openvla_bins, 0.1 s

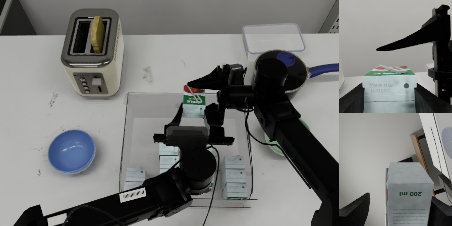R 50 -37 754, -100 -1 2, 0 77 64, 66. L 55 -7 733, 4 -85 52, 100 4 -1, 50. Camera 898, -1 -50 -87

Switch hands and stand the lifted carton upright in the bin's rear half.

130 128 128 129 128 128 216 127 128 129 127 128 128 112
